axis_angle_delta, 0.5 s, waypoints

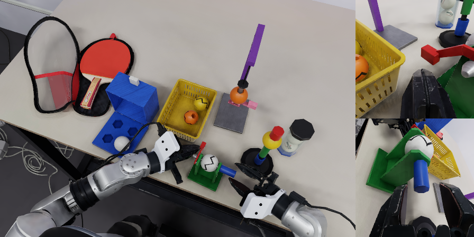R 304 -92 75, 31 90 -31, 72 -1 70, 35. L 334 17 42, 75 -62 -23, -63 -77 1, 0. Camera 74 -59 687, 43 21 -88, 44 -90 0

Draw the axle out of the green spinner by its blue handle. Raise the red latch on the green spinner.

right position: 0.0 1.6 -0.1; rotation: -0.89 -0.04 0.45 0.4; gripper: 3.4
left position: 0.9 -1.1 -0.1; rotation: 0.20 -0.04 -0.98 0.4
